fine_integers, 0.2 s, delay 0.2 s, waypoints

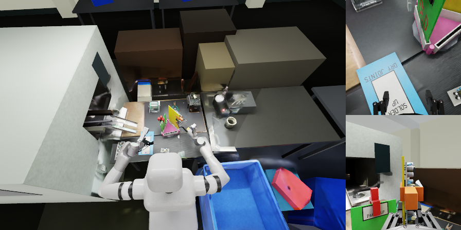R 551 -101 211, 74 61 28, 64 -77 0, 24. L 422 168 93, 57 -30 -77, -47 -88 0, 69. Camera -110 -30 1330, 53 -2 -85, -6 -100 -2
55124,-10146,21121,-15171,-5499,-20320,2389,42211,16780,9253,27241,-6786,9911,6945

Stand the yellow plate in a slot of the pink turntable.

55418,-9857,19892,-15290,-5536,-20246,0,42227,16803,9252,27240,-6790,9912,6954
